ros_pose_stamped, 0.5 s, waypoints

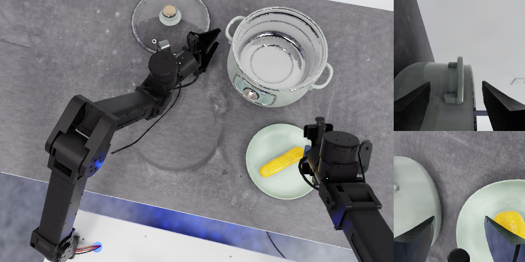R 374 -231 87, 66 7 -75, -72 -25 -65, 53. L 579 42 113, 82 -58 -1, 1 0 100, 55. Camera 141 3 806, 26 5 -96, 20 -98 0
right_pose: {position: {x: 0.3735, y: -0.2310, z: 0.0867}, orientation: {x: -0.748, y: 0.562, z: -0.259, w: 0.241}}
right_gripper: {position: 0.0533}
left_pose: {position: {x: 0.5793, y: 0.0418, z: 0.1132}, orientation: {x: 0.631, y: 0.329, z: 0.320, w: 0.625}}
left_gripper: {position: 0.0548}

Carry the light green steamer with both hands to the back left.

right_pose: {position: {x: 0.4567, y: -0.2666, z: 0.1137}, orientation: {x: -0.618, y: 0.500, z: -0.362, w: 0.487}}
right_gripper: {position: 0.0539}
left_pose: {position: {x: 0.5793, y: 0.0420, z: 0.1130}, orientation: {x: 0.631, y: 0.329, z: 0.320, w: 0.625}}
left_gripper: {position: 0.0535}
